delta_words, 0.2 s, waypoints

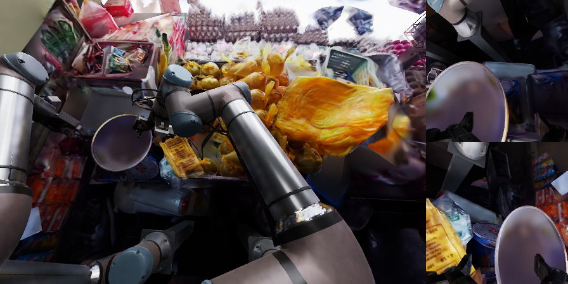R -272 562 248, -55 80 -24, -83 -56 1, 87. L -567 549 262, 35 89 -27, -92 38 6, 87. Camera 817, -3 93 38, 100 4 0

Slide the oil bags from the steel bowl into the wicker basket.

done
